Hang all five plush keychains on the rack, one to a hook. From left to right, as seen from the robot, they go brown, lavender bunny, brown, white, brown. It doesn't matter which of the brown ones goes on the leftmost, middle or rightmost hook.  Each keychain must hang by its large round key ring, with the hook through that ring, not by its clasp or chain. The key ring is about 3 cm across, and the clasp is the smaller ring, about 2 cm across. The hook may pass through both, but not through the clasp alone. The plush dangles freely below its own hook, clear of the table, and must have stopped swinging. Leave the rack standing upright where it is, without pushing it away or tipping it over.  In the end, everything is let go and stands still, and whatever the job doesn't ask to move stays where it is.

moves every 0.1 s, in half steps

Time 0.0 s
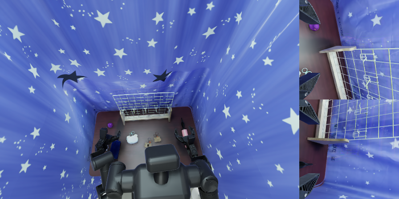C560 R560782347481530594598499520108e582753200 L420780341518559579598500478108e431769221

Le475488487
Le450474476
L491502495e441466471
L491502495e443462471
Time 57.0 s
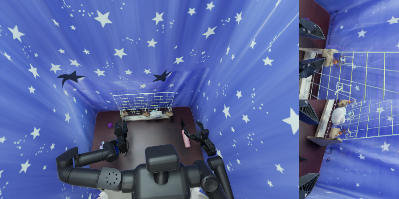C560 R572768348461534586591500541108e606744206 L432772351476544586596499527049e378711260

L459526453481480494500
L466520464485484494500
L464516467485484494500
L452522464483478492500
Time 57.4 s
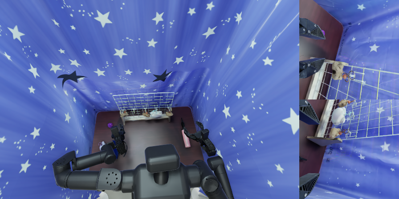C560 R572768348461534586591500541108e606744206 L423778343468556576592499540049e377710254

L461514475489482495500
L460514477487484492500
L449520472483480490500
L456512481489484493500
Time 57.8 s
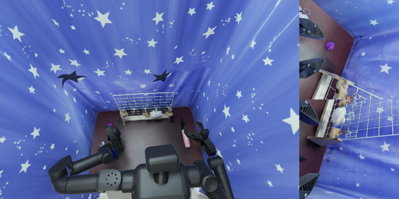C560 R572768348461534586591500541108e606744206 L414782337462566565586499551049e377708247

L458512483491484493500
L445522475485478490500
L454516482489482493500
L453514486491482491500
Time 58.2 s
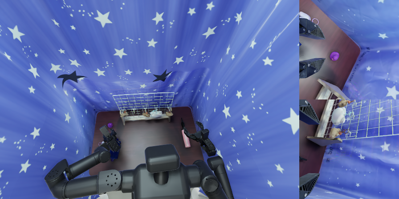C560 R572768348461534586591500541108e606744206 L405786333459574553578499562049e377707242

L446524480487480488500
L452518484491482493500e499484488
L455518487491482491500e499482494
L450532476486480486500
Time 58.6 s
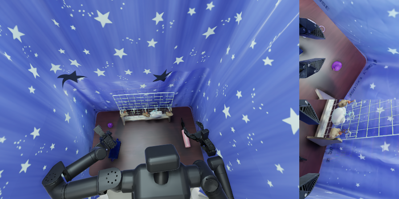C560 R572768348461534586591500541108e606744206 L396791329459582541569499572049e377705239

L452524480489484491500
L454524484491482489500
L450532484490478485500
L453524488491482491500
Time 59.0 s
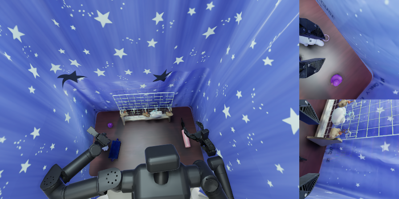C560 R572768348461534586591500541108e606744206 L386798324462588528559499581049e377704237

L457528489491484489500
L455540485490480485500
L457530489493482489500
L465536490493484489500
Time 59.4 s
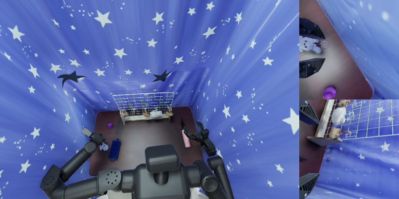C560 R572768348461534586591500541108e606744206 L378805322468593519548499588049e377705237

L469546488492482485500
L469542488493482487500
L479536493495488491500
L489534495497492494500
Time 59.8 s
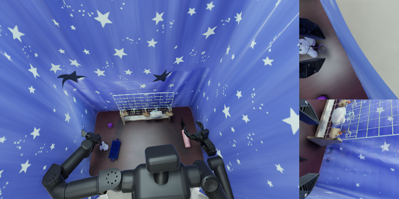C560 R572768348461534586591500541108e606744206 L374812320474596512539499592049e377705241

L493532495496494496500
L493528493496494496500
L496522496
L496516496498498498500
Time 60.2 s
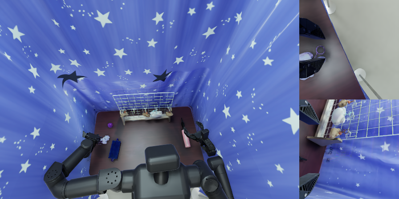C560 R572768348461534586591500541108e606744206 L372817320476597510536499593049e377706243

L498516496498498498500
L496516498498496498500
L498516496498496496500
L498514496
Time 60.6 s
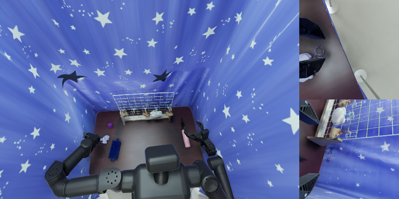C560 R572768348461534586591500541108e606744206 L372820319478597509533499594049e377707245

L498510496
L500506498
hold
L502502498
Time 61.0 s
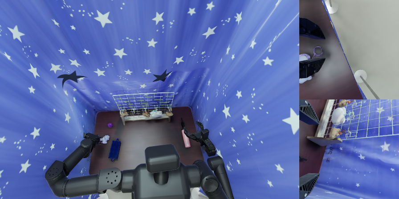C560 R572768348461534586591500541108e606744206 L371821319478597509533499594049e377707245

L502502498
L502502498
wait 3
L502500500500492502500
L502500500500486504500
L508500499501480506500
L508500499501474508500
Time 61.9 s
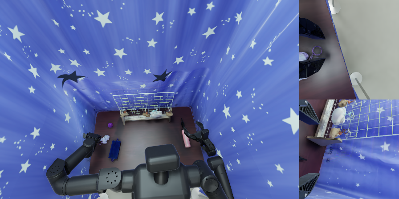C560 R572768348461534586591500541108e606744206 L371821319473596507521499598049e377708248

L510502499501470510500
L510500501501468510500
L512500497501468510500
L510500499501468512500
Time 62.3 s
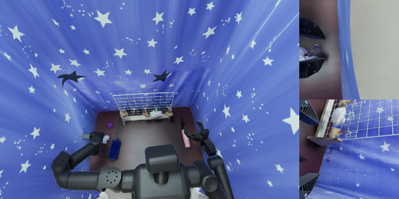C560 R572768348461534586591500541108e606744206 L372820319465594500497499600049e378710256

L510502499499468510500
L510502499497468508500
L506500503500468504500
L505498505500466502500e513526530
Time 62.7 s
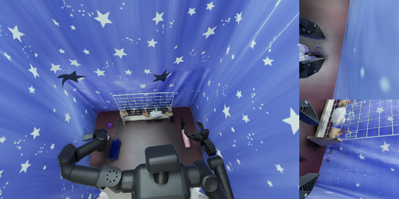C560 R572768348461534586591500541108e606744206 L373821318462592489474500596049e380713266

L504498504500464502500e512532522
L506502503502464500500
L506504499500464500500
L502502500502466500500
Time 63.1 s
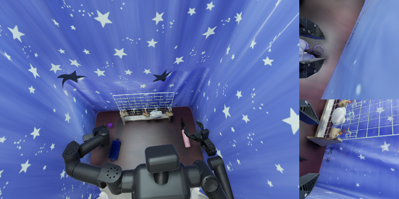C560 R572768348461534586591500541108e606744206 L374821317465592480450500587049e383719271

L504502502502466500500
L500502500500464500500e515536512
L502502502500468500500e515538508
L500506496502472500500
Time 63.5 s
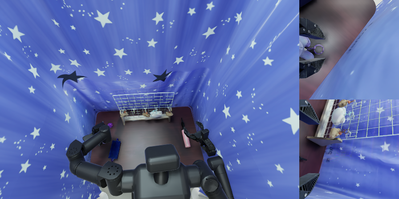C560 R572768348461534586591500541108e606744206 L375822317471592473432500573049e385724273

L500504498500484500500
hold
hold
hold
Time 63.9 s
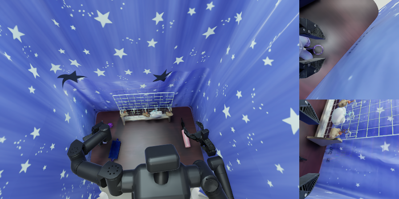C560 R572768348461534586591500541108e606744206 L375822317472592471428500570049e386725274

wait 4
L500514500509500493494
L498524500513500489494
L496518496509500491500
L502518496507500491500
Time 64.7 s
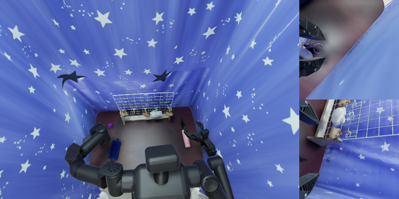C560 R572768348461534586591500541108e606744206 L374826318477595478429499570044e384726269

L504518500507500491500
L502518498507500493500
L502516498507500495500
L500512496505498495500
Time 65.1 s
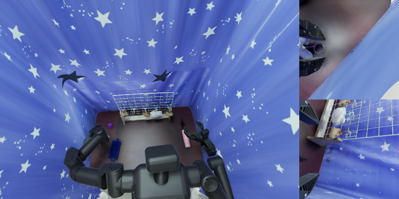C560 R572768348461534586591500541108e606744206 L375829318482597483429499570044e384729264

L504510498
L502510500
L504512502502500498500e507524489
L502508502e506522487
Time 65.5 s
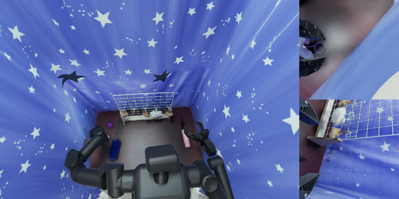C560 R572768348461534586591500541108e606744206 L375830319483597484429499570044e385731263

L503506494
hold
hold
hold
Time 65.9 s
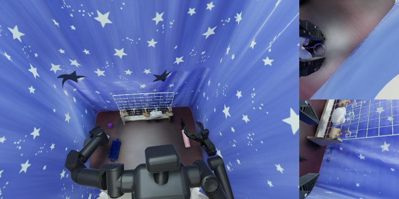C560 R572768348461534586591500541108e606744206 L375831318483597484428499570044e385732262

L500500502500500500471
L500500502500500500471
L500500500500500500478
L500500500500500500487
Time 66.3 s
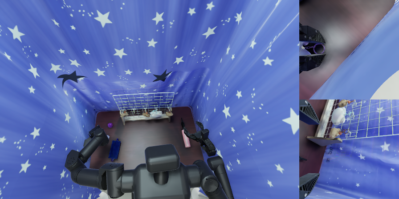C560 R572768348461534586591500541108e606744206 L375831318483597484428499570028e385732262

L500500500500500500487
L500500500500500500487
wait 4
L500500500500500500514
L500500500500500500512
L500502500500500500510
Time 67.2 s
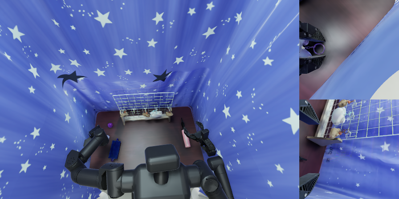C560 R572768348461534586591500541108e606744206 L375831318483597484428499570037e385732262

L500504500e507520491
L500504500e507520491
L504506496
hold
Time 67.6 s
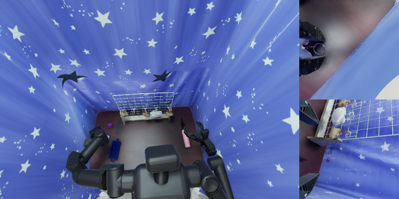C560 R572768348461534586591500541108e606744206 L375831318483597484428499570039e386735261

hold
hold
hold
L500502498500500500475
